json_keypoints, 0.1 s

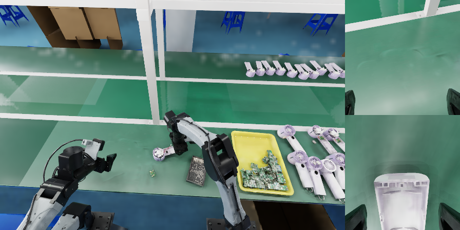R 356 -69 33, 0 0 -100, -94 -34 1, 70. L 248 261 157, 79 -20 -58, -25 -97 1, 92. Camera -57 -54 832, 63 2 -78, 5 -100 1
{"right": {"points": [356.9, -68.5, 152.9, 398.9, -53.8, 32.7, 313.8, -84.3, 33.2]}, "left": {"points": [154.1, 285.5, 226.8, 234.6, 207.0, 157.1, 262.2, 315.0, 156.4]}}

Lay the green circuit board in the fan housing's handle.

{"right": {"points": [356.7, -69.4, 160.2, 398.7, -54.9, 39.8, 313.0, -85.5, 40.6]}, "left": {"points": [153.8, 285.4, 226.7, 233.9, 206.2, 156.9, 262.5, 314.9, 156.9]}}
